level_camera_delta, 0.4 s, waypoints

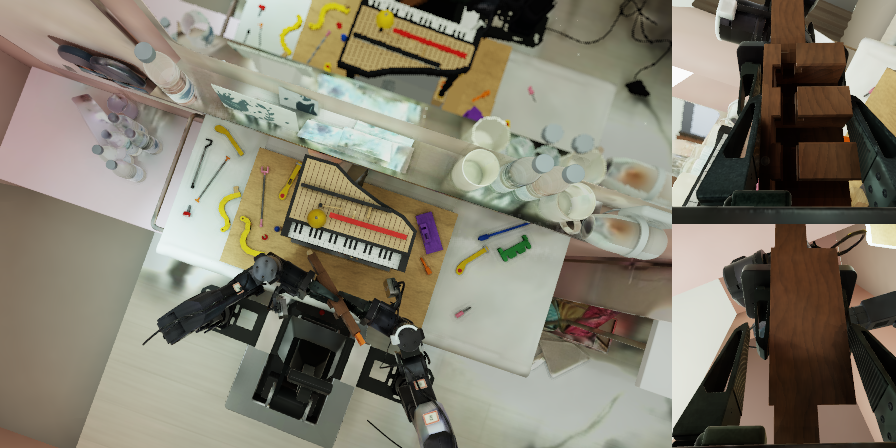R 20 1030 -121, -88 7 48, -9 95 -30, 61. L -9 1031 -126, 86 -8 -50, -11 94 -33, 49. Camera 1296, 0 100 6, 100 0 0

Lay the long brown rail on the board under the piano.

R503502499499501499501 L500500500500500500488
